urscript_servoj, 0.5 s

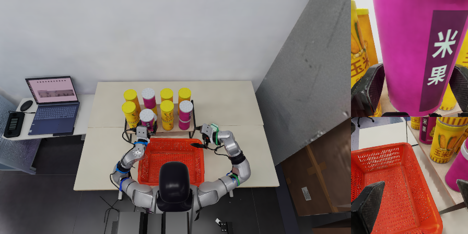R joints -57 -75 9 -11 61 56 61, 285 -101 262, 25 85 -47, 96 -28 0, 82. L joints -47 50 5 -37 -90 54 48, 358 129 299, 98 -21 0, -21 -98 -1, 67. Camera -129 11 1174, 50 -2 -86, -3 -100 1
servoj([-0.9987, -1.3058, 0.1560, -0.1995, 1.0665, 0.9690, 1.0716]) # right
rq_move(0) # right
servoj([-0.8158, 0.8755, 0.0828, -0.6485, -1.5708, 0.9347, 0.8446]) # left
rq_move(46) # left

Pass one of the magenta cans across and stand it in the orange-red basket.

servoj([-1.3352, -1.0851, 0.3901, -0.1638, 1.0060, 1.1152, 1.0297]) # right
servoj([-0.4359, 0.8288, 0.2558, -0.8155, -1.3674, 0.8904, 0.2498]) # left
rq_move(88) # left
